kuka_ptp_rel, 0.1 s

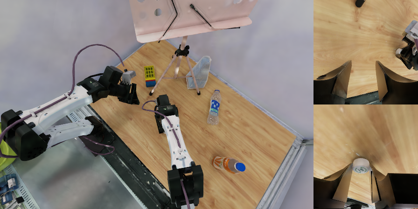R joints 53 137 114 -67 -2 -6, 261 35 17, -1 2 -100, 86 -52 -2, 29. L joints 5 62 39 -33 20 -23, 252 258 102, 54 -30 -79, 24 -84 48, 46. Camera 151 -2 750, 24 23 -94, 69 -73 0

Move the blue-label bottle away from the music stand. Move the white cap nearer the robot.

R: PTP_REL {A1 -0.11, A2 0.18, A3 0.25, A4 -0.28, A5 -0.27, A6 -0.18}
R: GRIP(54.5)
L: GRIP(46.9)
